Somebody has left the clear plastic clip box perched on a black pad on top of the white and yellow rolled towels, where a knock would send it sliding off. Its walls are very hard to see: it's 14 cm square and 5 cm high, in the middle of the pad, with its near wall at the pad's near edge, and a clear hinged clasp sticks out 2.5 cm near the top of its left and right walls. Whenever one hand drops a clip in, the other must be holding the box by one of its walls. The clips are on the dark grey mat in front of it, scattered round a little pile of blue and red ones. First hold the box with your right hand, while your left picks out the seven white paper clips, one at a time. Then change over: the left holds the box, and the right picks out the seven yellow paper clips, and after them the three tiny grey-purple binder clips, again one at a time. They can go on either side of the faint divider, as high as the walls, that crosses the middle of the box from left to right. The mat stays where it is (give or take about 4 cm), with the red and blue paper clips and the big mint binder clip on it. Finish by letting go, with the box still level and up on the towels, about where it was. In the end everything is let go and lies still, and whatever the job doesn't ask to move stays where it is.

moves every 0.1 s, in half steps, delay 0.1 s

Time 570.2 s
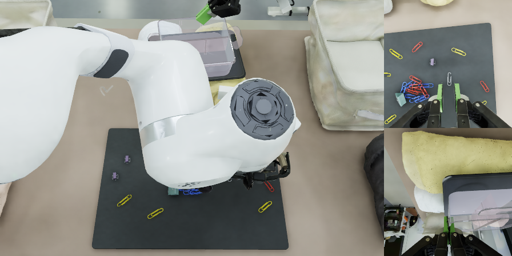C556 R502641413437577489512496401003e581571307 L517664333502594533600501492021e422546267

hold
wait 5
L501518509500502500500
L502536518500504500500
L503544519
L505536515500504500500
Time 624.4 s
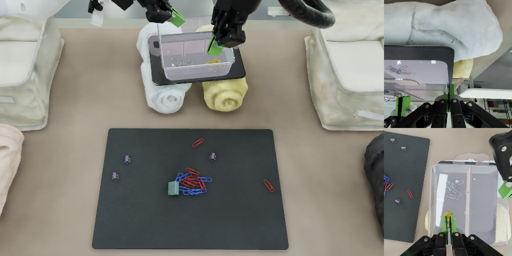C556 R507640387467594493483501599007e583552287 L492641412563577504489504599003e411562300

R498504499
hold
hold
hold
R498484499500500500519
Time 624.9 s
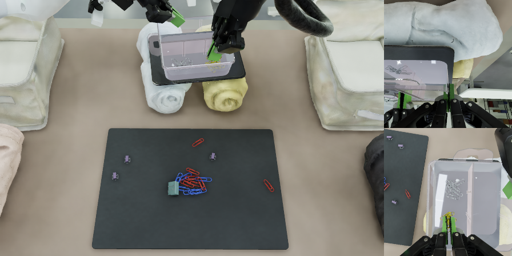C556 R507642387466594494483501599007e583552287 L492641412563577504489504599003e411562300

R501470498500500500519
R494440489500500500518
R488420482500500500509
R469432468
R460458460
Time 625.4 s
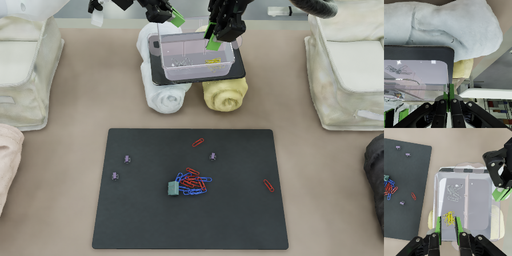C556 R504627384466594494483500598026e583550283 L492641412563577504489504599003e411562300

R440500444498502499500
R429516431
R423536418503504499500
R428546415
R434558416
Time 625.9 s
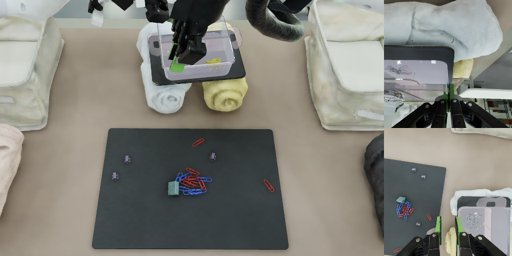C556 R487631368466594494484501599026e580548278 L492641412563577504489504599003e411562300

R436560418500504500500
R437562419
R439564420
R443570426503504499500
R446574431
